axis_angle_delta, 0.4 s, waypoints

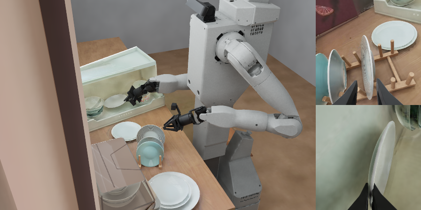R 446 -324 61, 68 -40 -62, 54 -31 78, 4. L 347 120 147, 81 -37 -45, -51 -83 -23, 26. Camera 887 1500 1299, -28 -78 -56, -94 34 0

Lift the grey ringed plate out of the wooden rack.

right position: 0.0 0.4 -0.1; rotation: 0.84 -0.48 -0.27 0.4; gripper: 0.0
left position: -0.4 -0.3 -0.7; rotation: -0.09 0.91 -0.40 1.4; gripper: 2.6
